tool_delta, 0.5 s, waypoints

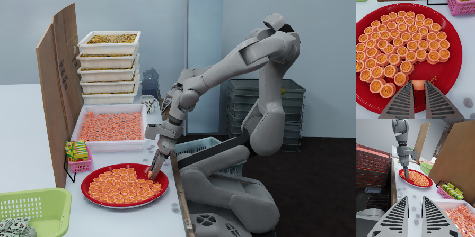R -56 672 1915, -31 31 -90, -92 -34 20, 34. L -105 800 1525, -38 92 -6, -18 -1 98, 26. Camera 833, 0 34 94, 100 0 0

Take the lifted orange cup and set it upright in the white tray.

R507500514495501523501 L516510452496503506496
